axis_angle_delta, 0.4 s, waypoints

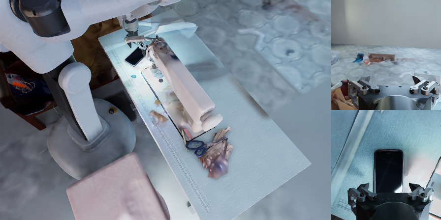R 380 -97 34, 7 1 -100, 6 -100 -1, 96. L 536 218 202, 95 -14 -29, -15 -99 -1, 102. Camera -165 -776 945, 35 31 -89, 65 -76 -1

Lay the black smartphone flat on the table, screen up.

right position: 0.4 0.1 -3.5; rotation: -0.43 0.44 -0.79 0.7; gripper: 9.5
